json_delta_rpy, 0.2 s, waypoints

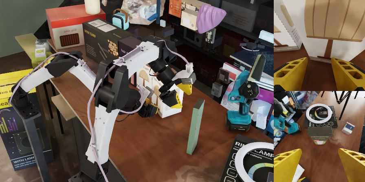R 409 -329 242, 25 -65 -71, -93 -37 0, 90. L 462 -99 43, 94 -4 -34, -5 -100 -2, 57. Camera -256 -856 884, 52 62 -59, 77 -64 0

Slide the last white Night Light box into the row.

{"right": {"position": {"x": 0.0, "y": -0.1, "z": 0.1}, "grip": 0.96}, "left": {"position": {"x": 10.7, "y": -10.2, "z": -2.2}, "rotation": {"roll": -0.9, "pitch": -0.4, "yaw": 5.8}, "grip": 0.60}}
